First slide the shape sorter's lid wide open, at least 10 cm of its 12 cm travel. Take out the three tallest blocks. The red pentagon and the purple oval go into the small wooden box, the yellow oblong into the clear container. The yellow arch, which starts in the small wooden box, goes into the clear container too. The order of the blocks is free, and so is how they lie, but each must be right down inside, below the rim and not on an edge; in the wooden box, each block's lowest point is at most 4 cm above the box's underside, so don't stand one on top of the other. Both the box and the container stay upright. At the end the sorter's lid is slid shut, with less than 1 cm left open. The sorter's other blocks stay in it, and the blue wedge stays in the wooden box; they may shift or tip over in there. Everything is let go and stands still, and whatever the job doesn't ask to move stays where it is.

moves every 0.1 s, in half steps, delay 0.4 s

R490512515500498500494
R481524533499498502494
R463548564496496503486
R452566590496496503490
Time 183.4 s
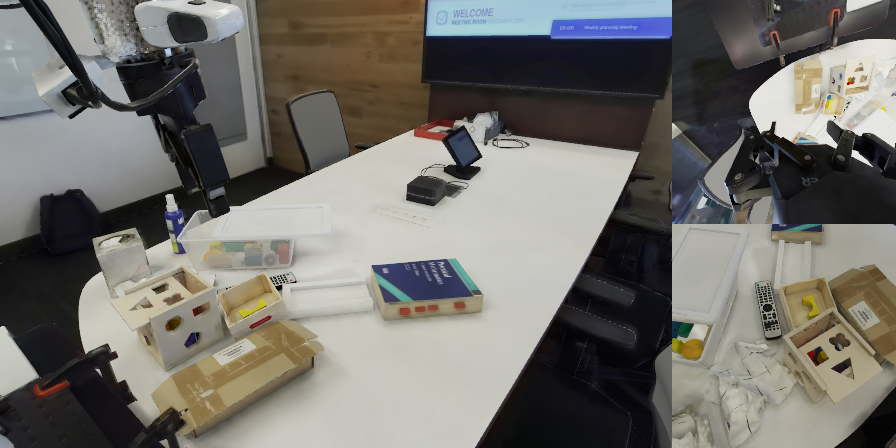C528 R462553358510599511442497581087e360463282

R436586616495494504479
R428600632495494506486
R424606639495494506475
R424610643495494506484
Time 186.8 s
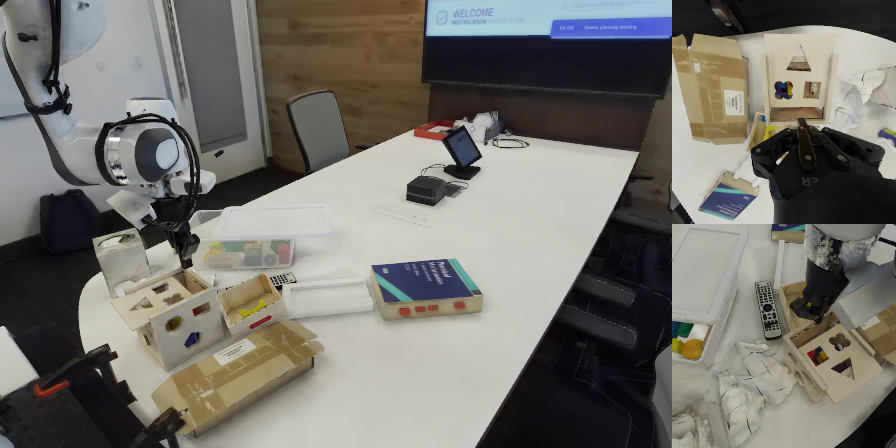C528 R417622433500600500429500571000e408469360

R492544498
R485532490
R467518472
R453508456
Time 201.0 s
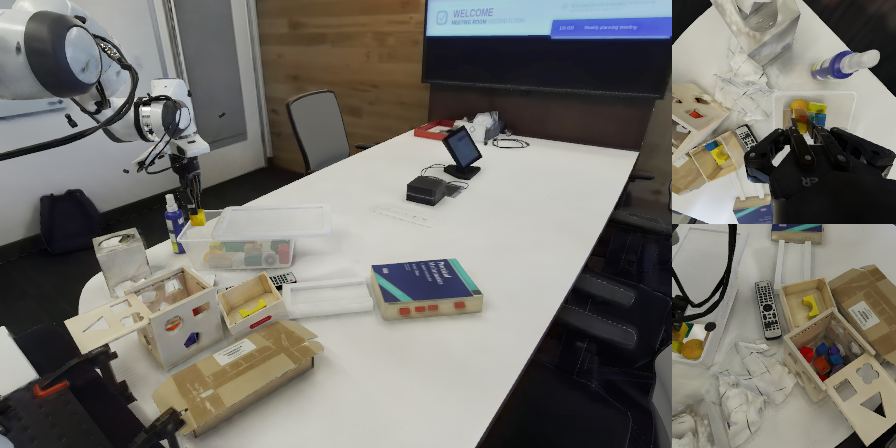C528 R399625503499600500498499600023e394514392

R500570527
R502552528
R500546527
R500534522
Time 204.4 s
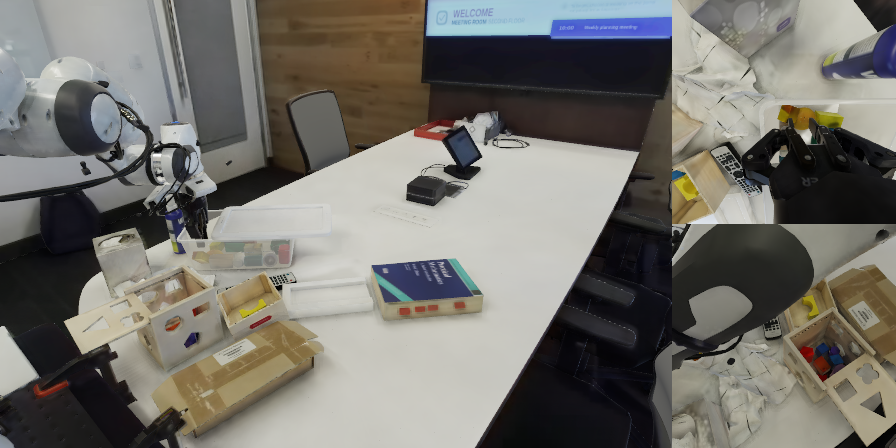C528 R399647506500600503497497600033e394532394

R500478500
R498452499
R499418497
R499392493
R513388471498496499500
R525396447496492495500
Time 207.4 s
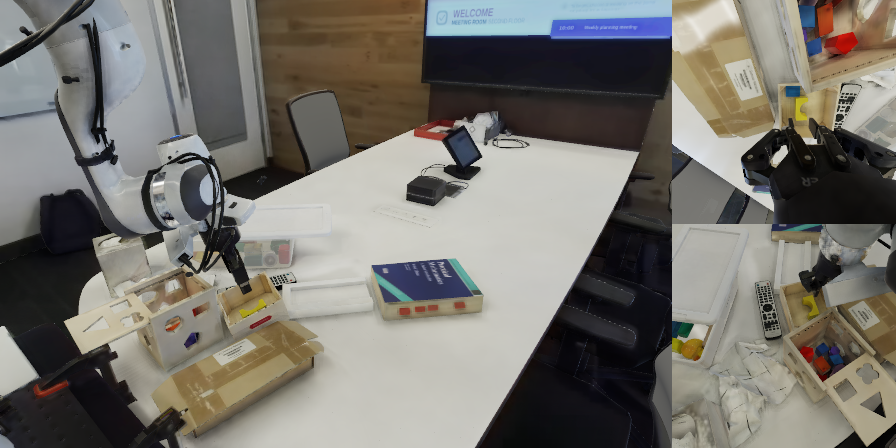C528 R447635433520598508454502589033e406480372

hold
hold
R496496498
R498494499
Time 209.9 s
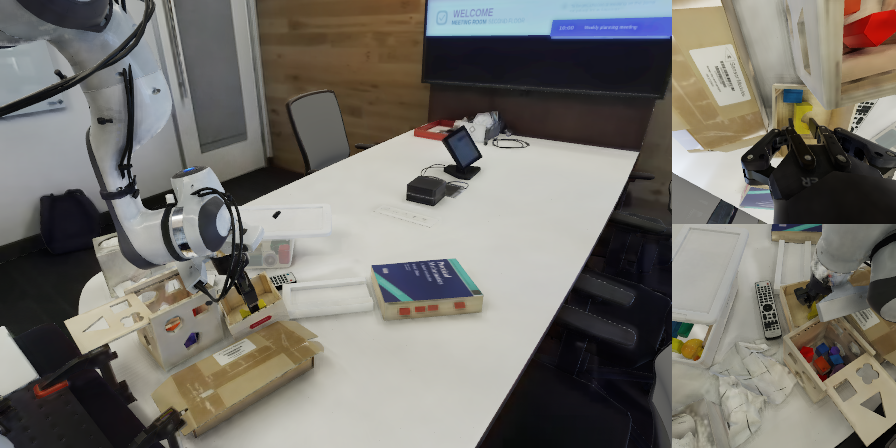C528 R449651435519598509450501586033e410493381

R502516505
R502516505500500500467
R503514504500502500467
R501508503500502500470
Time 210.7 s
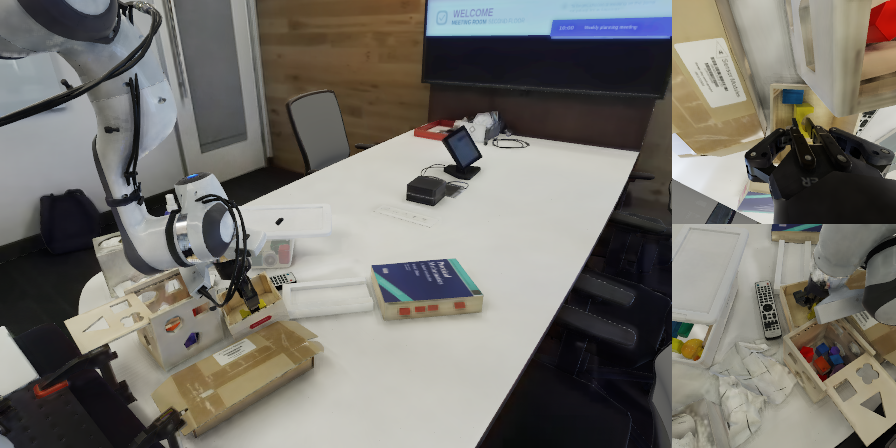C528 R449654436519598510450501586018e411496382

hold
hold
hold
hold
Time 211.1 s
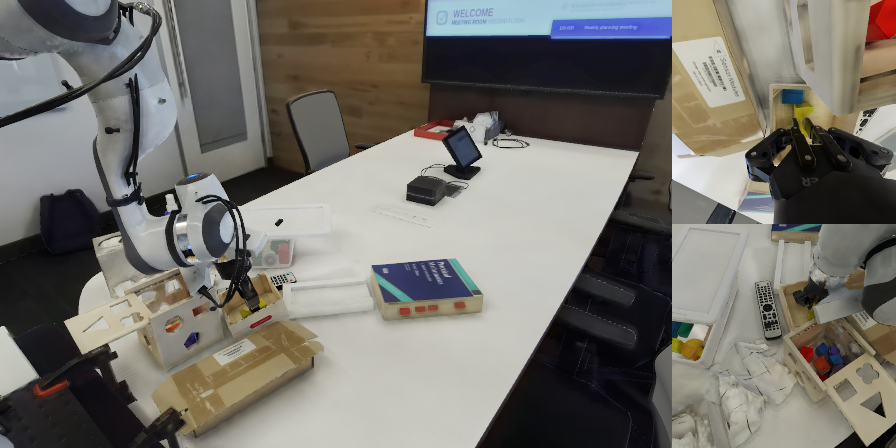C528 R449654436519598510450501587018e411496382

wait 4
R500478500
R502456501
R504426502
R504398500
R502362496
R497336487
R481338497495506504490
R467350508496510507490
R439384541501516512490
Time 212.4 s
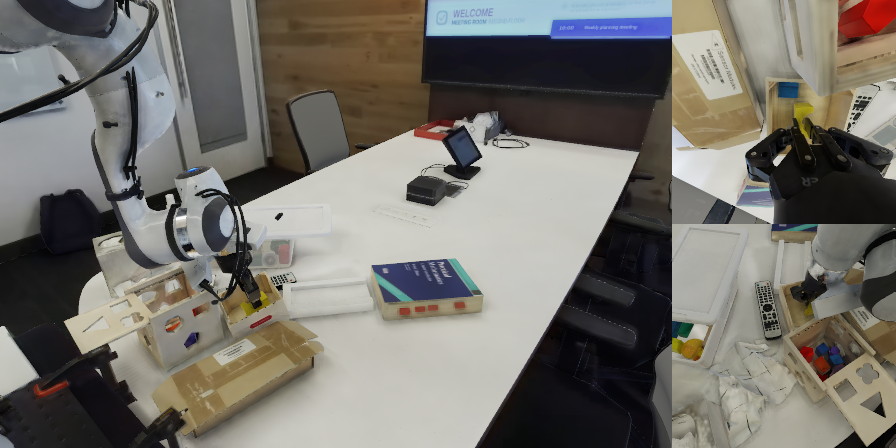C528 R451647440519597512449499586018e410491379

R420414569503520515490
R403442601506526519490
R397460627510532521490
R397472645511538522490
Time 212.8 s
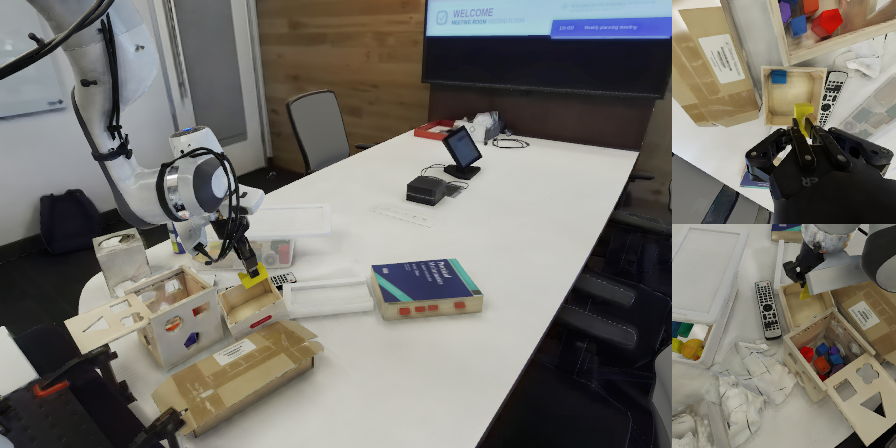C528 R448628445518598513452497588018e409480372

R398486655511540522490
R398496659513542522490
R396502663512542524490
R398506664510538521490
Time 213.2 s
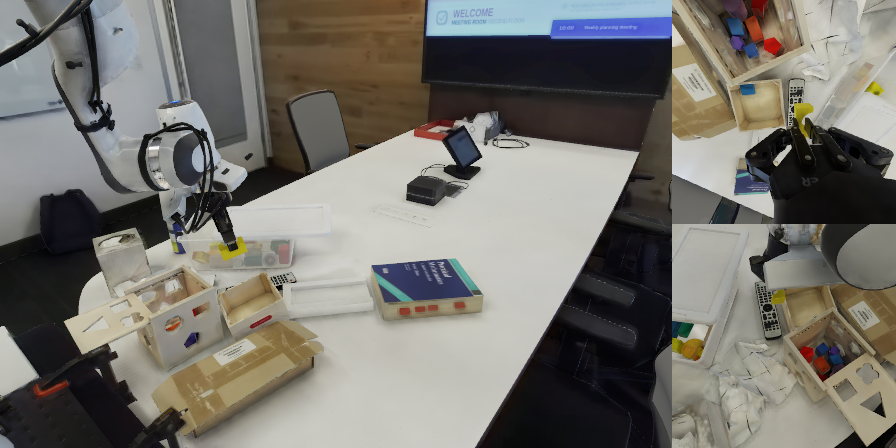C528 R432621463509598519464486592018e406480372

R400506665507532517490
R411508652503524511490
R422508640503518508490
R444506609500514504490
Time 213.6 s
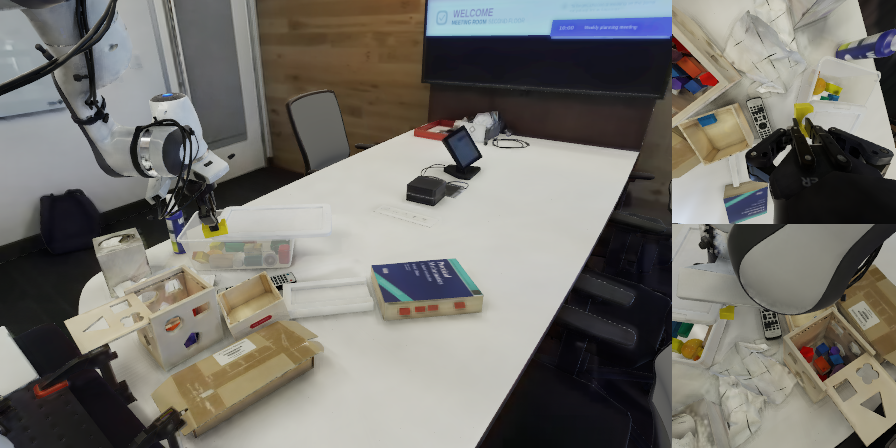C528 R413622488501596527486474595018e401490380

R466504584499512502490
R489498553498508499490
R502492530496506498490
R508486515495506497490
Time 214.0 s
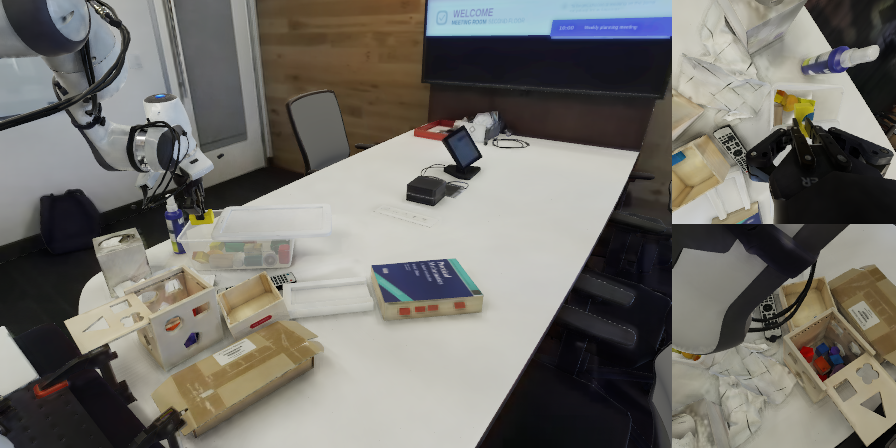C528 R400624505497595530494470595018e397500387

R508482506495506497490
R505480503495506497490
R504480500495504497490
R503482499496504498490
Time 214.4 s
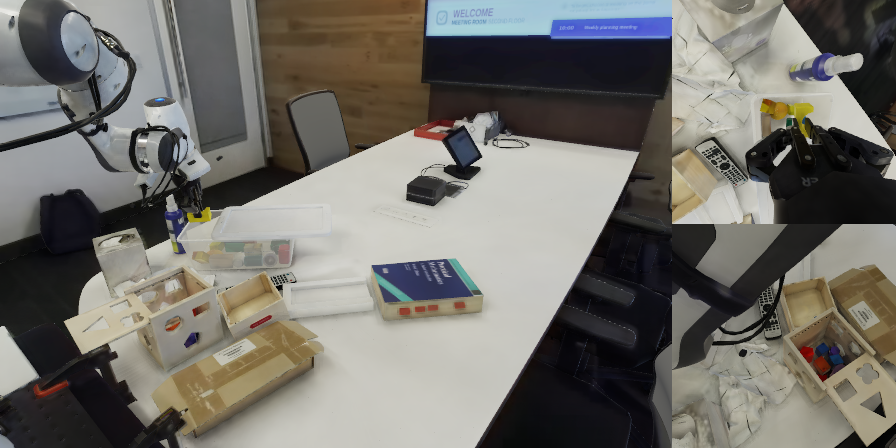C528 R398626511497595531495469595018e395507390

R501486498
R501490494
R502494492
R502494492
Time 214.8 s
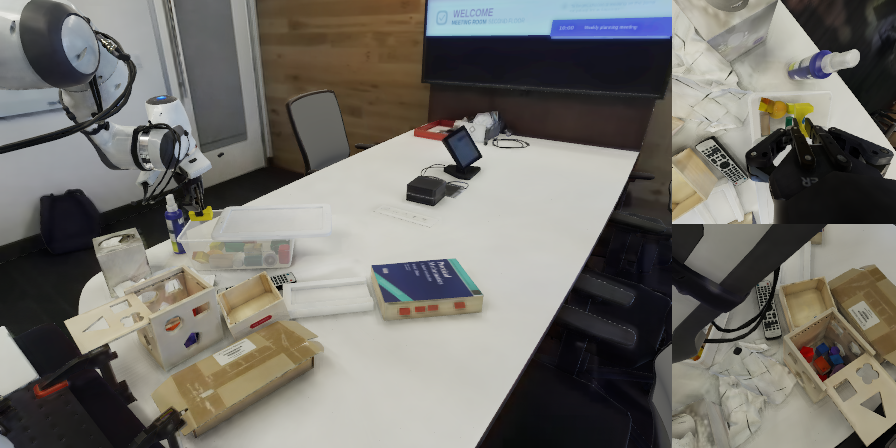C528 R399625512498596529497471596018e394508390

R502496492
R501498494
R499498493
R499500493
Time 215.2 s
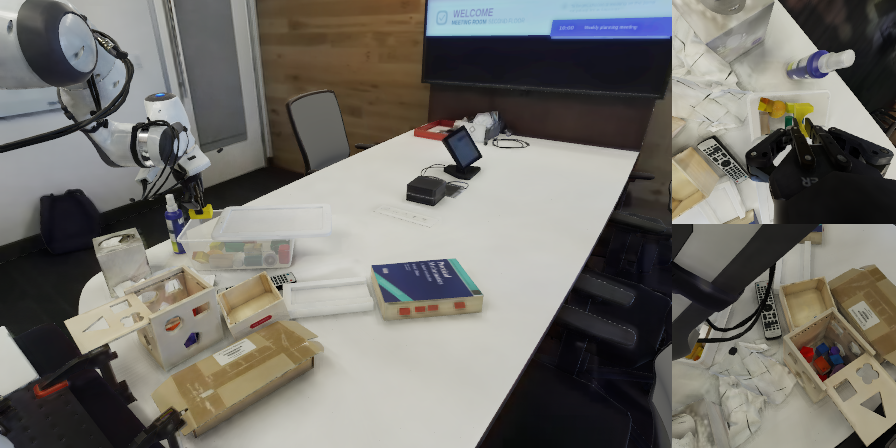C528 R399624513499596529498471596018e394507390

R500500496
hold
hold
hold
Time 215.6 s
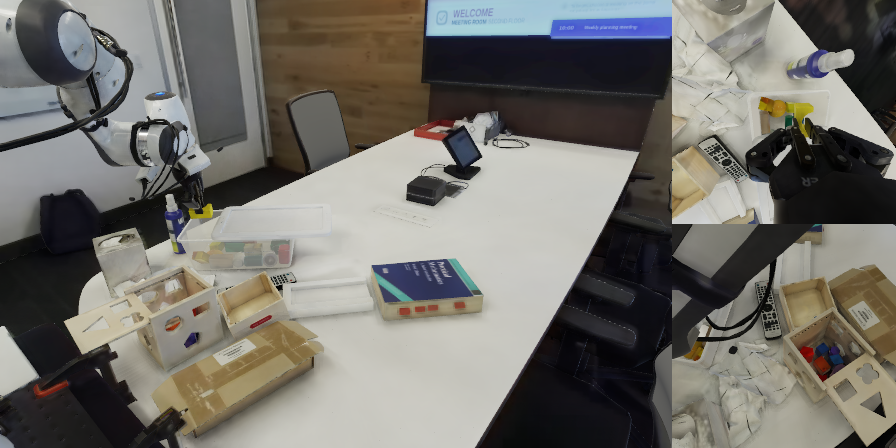C528 R399624512499596529498471596018e394507390

hold
hold
R502522510
R503544515
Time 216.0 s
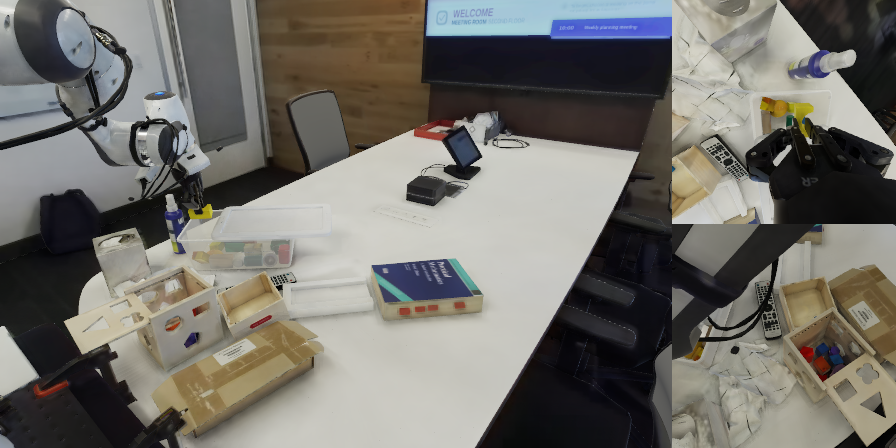C528 R399624511499596528498472596018e394507390

R507580526
R509610540
R512620551
R512620556
R513600554
R511578548
R509560543
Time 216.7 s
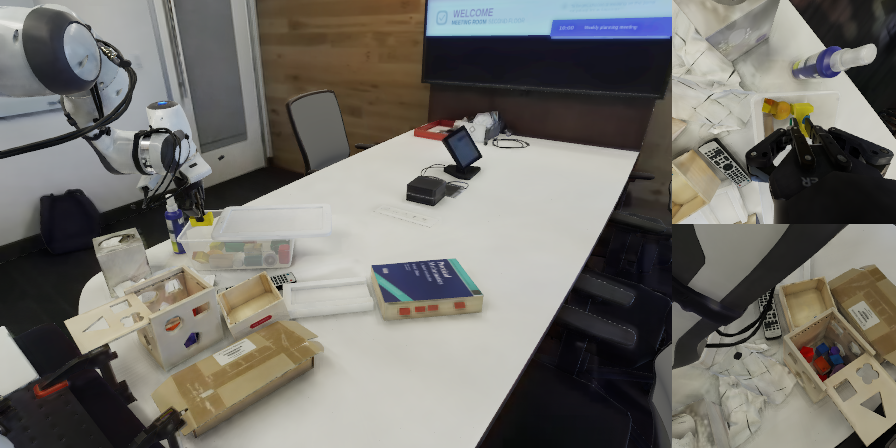C528 R399635512498596527498473596018e394516392

R509550539
R509536531
R508526524
R506518519
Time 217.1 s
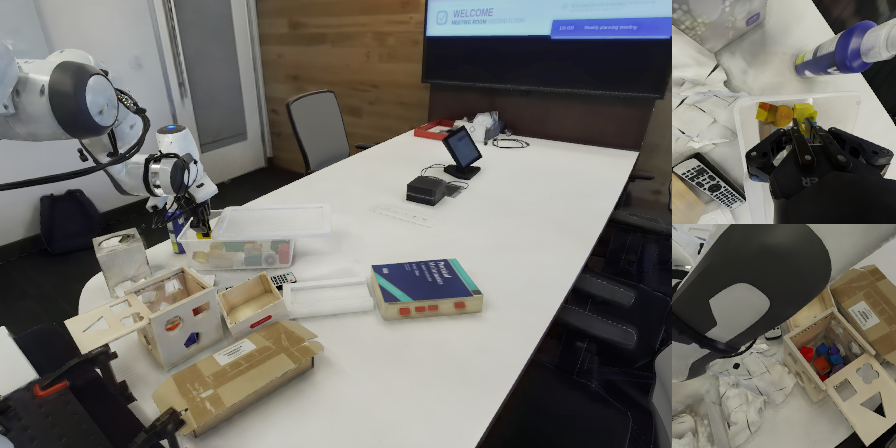C528 R400646516499596528498472596018e394529394

R506514514
R505512512501500498514
R506512510501500498510
R505510512501500498510
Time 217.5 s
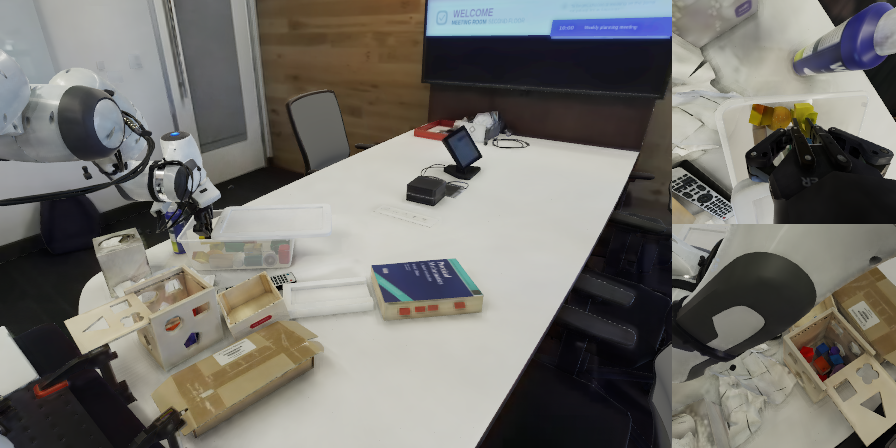C528 R400648518499596528498472596018e395535394

R503504513
R501498512
R500494509
R498494504
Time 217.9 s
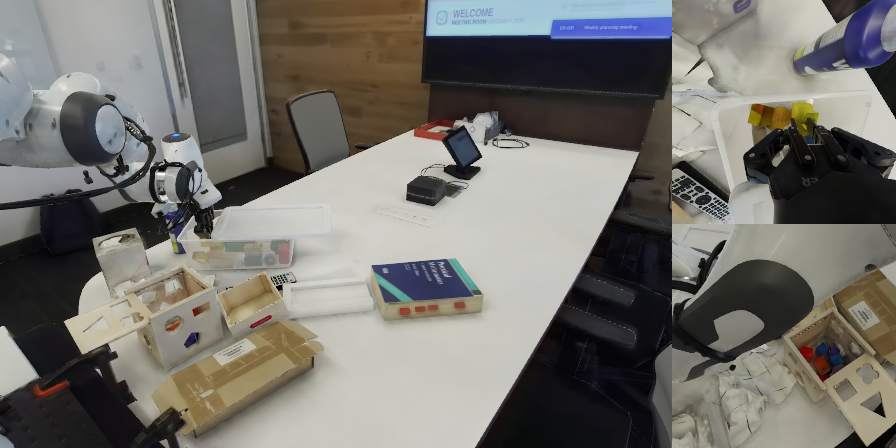C528 R401650518499596528498472596029e395537394

R497494501
R499498497
R497498496
R497500496
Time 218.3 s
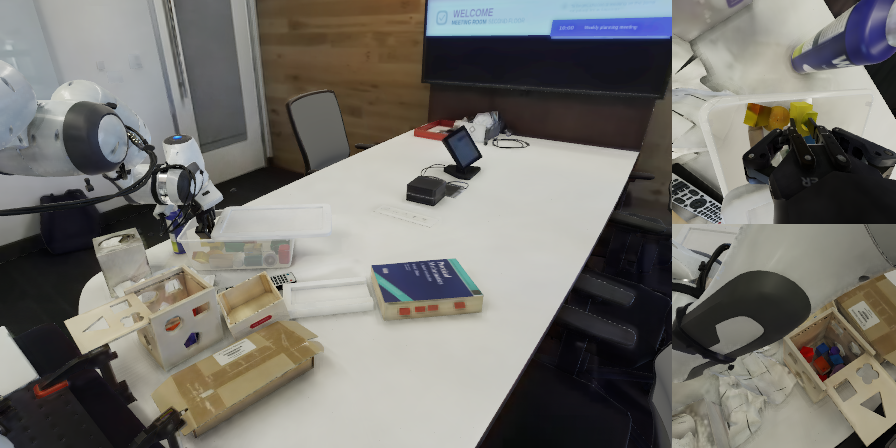C528 R401650520499596529498471596028e395539394

R499500497
R500500496
hold
hold
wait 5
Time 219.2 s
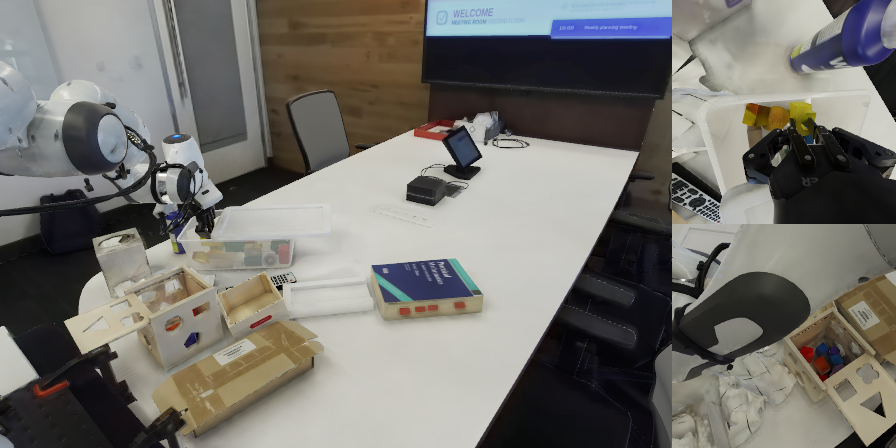C528 R401650520499596529498471596028e394539394

R500496500
R500496500
R500496500
hold
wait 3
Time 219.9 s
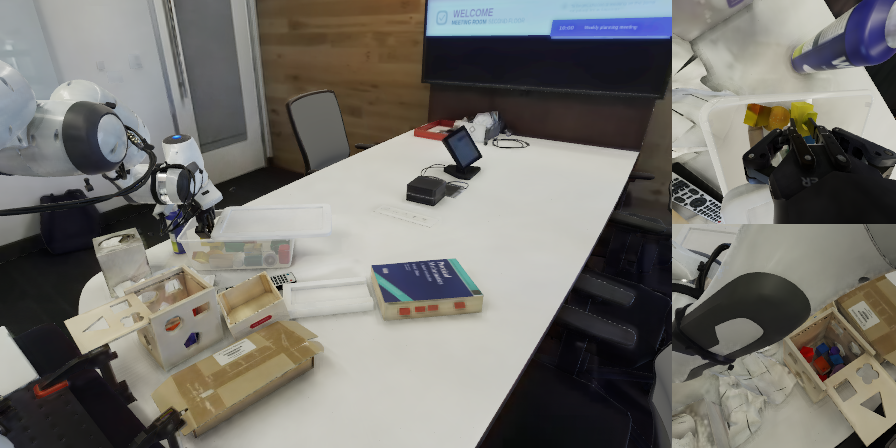C528 R401650519499596528498472596028e394539394

hold
hold
R498478495
R497456489
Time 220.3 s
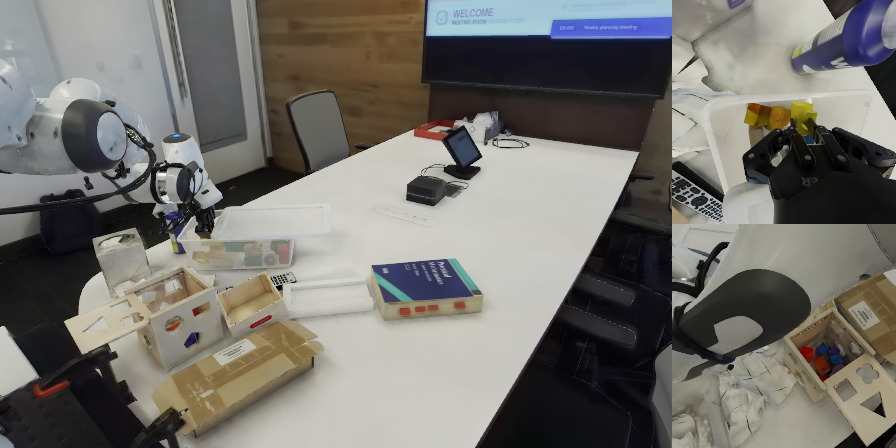C528 R401650519499596528498472596028e394538394

R493420478
R490394466
R491384448498494499500
R490386432497490496500
R496406402497468489518
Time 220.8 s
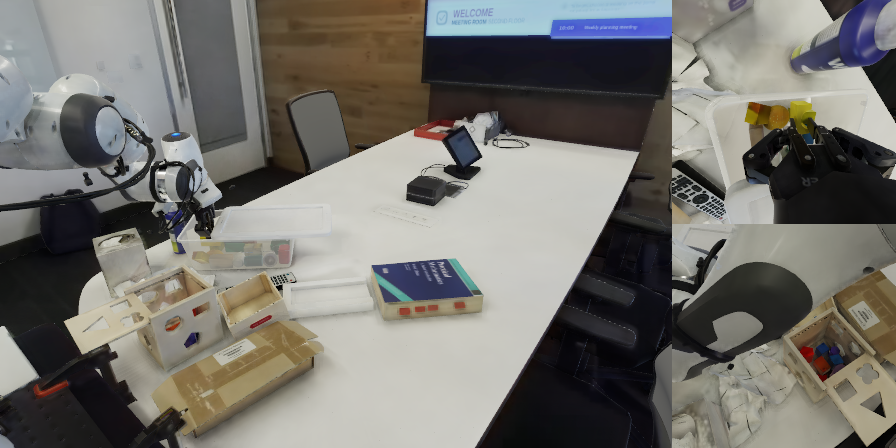C528 R401647519500596529498471596028e394532394

R500428377496448482518
R507450346497432476516
R511462328498426474507
R510472332496418473500
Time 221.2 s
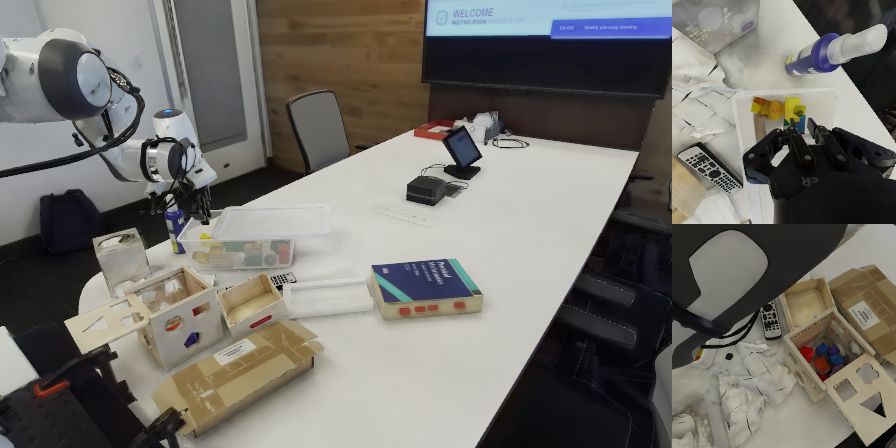C528 R401630514500596529495471595031e394514391

R506474344497414471500
R502476355498412472500
R503478362498410472500
R504482365499410470500
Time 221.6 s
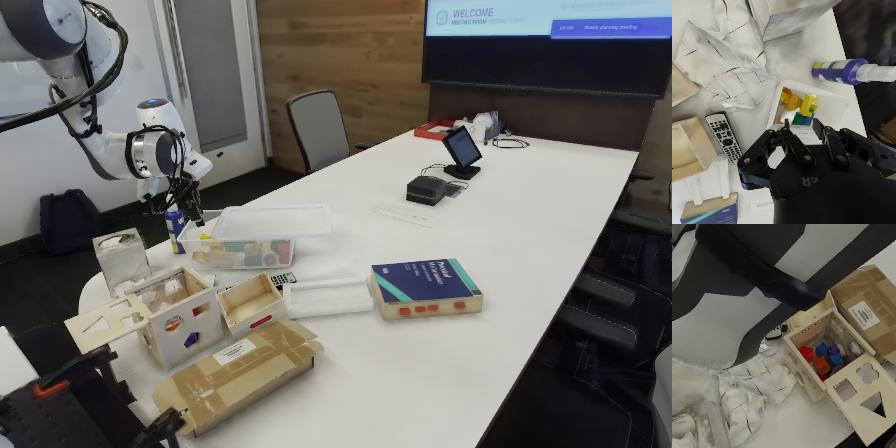C528 R403625494503596528461475589047e396496385

R507482369499410470500
R511482378499410470500
R512482385500410469500
R514482381502422474500
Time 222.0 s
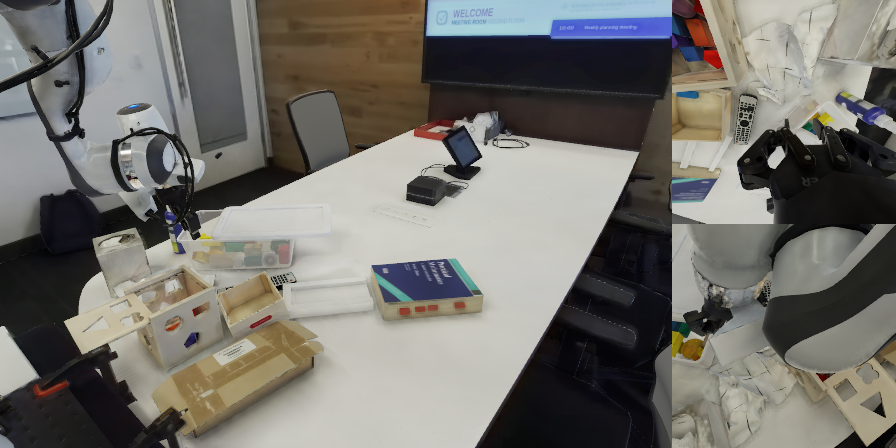C528 R404624470506596528422487561047e398482376

R512482376503436477500
R510484379502450483500
R507484385503460486500
R505484415503470490500
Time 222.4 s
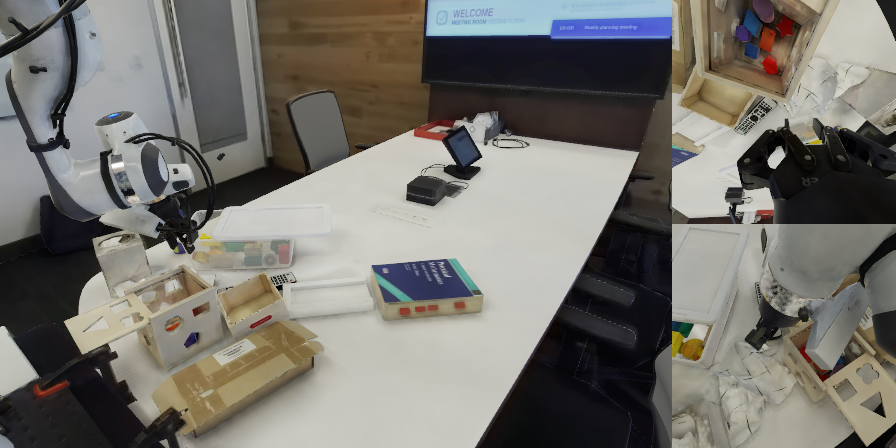C528 R406624453507595529404498529047e397476370

R505484442503476490500
R505486478504482493500
R506486505505486494500
R509488522505488496500
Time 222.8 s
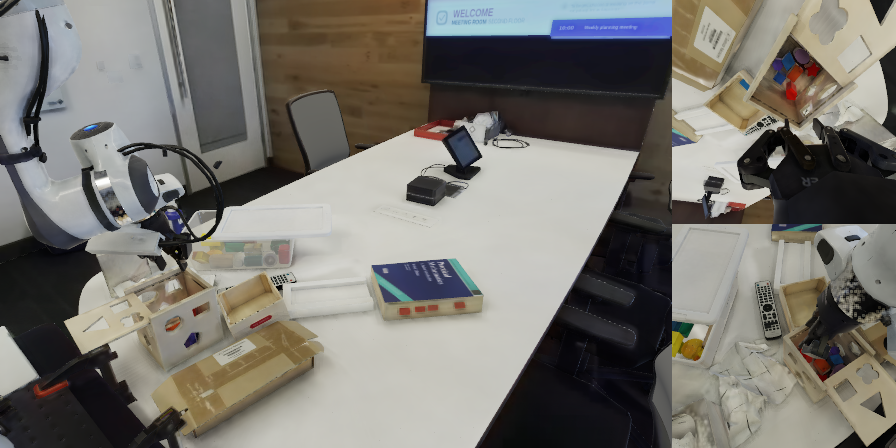C528 R408624432507595530401504511047e392471366

R510488528505490496500
R511490531505490496500
R512490529505490496500
R512492529505492496500
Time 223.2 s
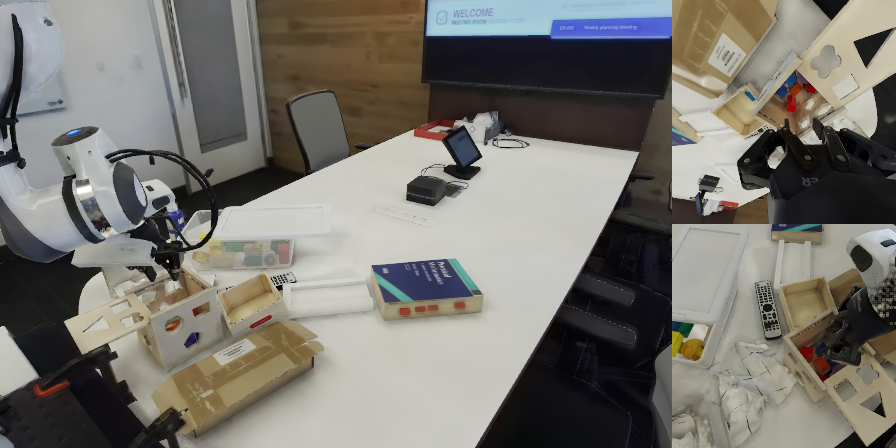C528 R407623426507595530400505507047e389470364

R511496523502496496500
R508500515
R504504506
R503506499
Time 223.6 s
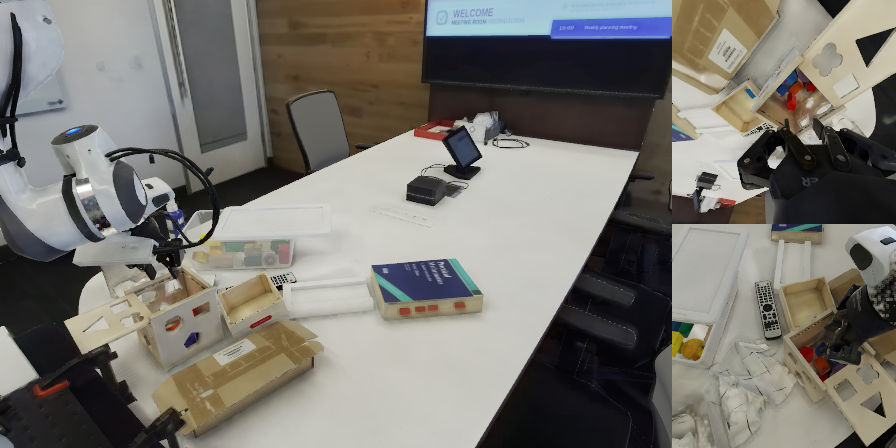C528 R408622428507595531400507503047e389469364

R500508496
R500508496
R497508496
R498506499
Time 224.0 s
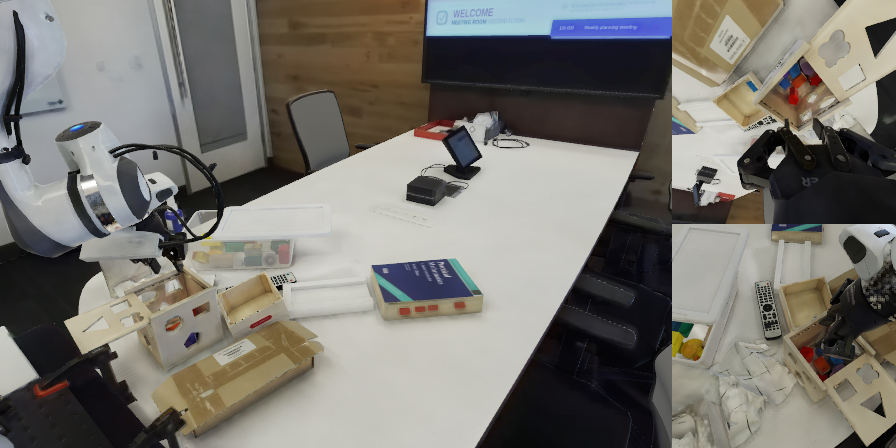C528 R409621430508594533400507503047e389469364

R498504499
hold
hold
hold
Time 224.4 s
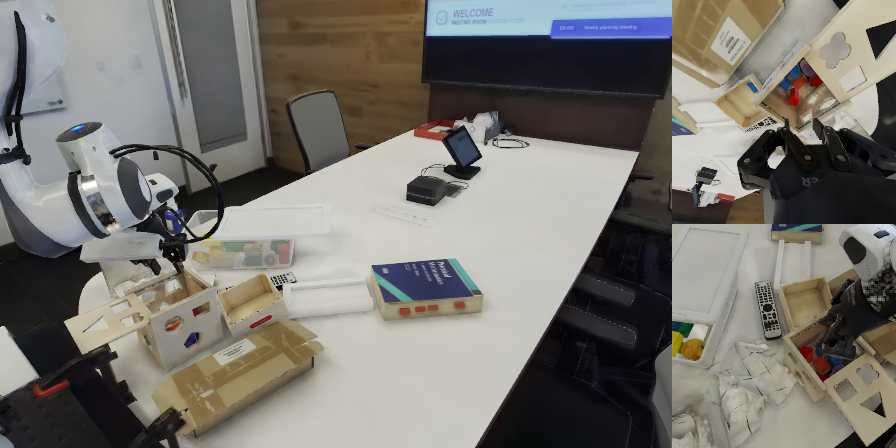C528 R409622429508595532400507502047e389469364

hold
R499522502502500501489
R497542501502500501489
R496570503502500501492
R496588507
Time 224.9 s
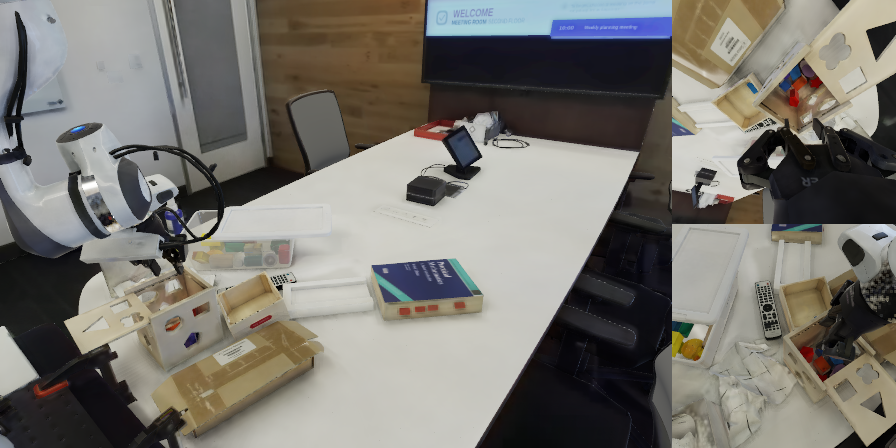C528 R409622429508595531400508502047e389470365

R499594515
R503592520
R508582524505502498500
R511572526507502499500
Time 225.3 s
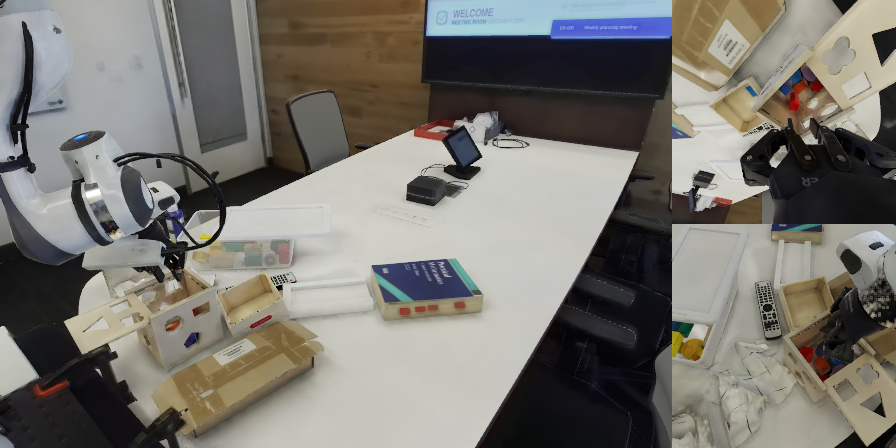C528 R409628428508595530400507502035e388475370

R511558523507502499500e502564544
R509548522506502501500e507554535
R509538518506502501500
R510530516507500499500
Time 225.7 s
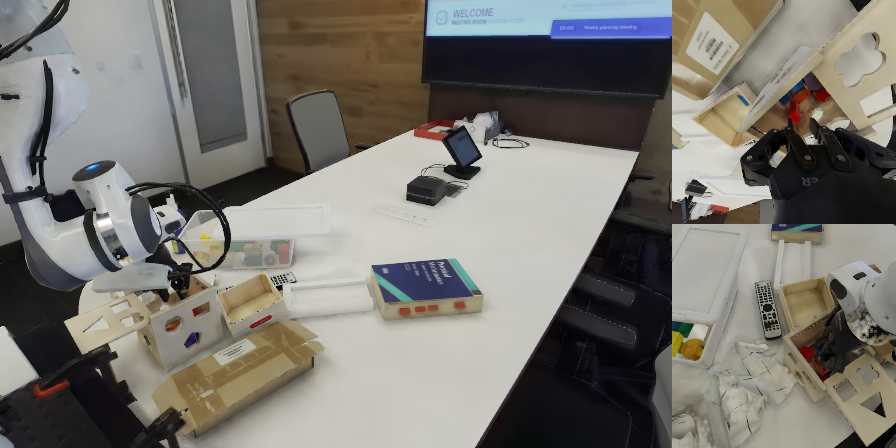C528 R409642429508595529400508501035e386487380

R508524515507500499500
R504522513507500499500e505530516
R504514513507500499500
R505506512507500499500
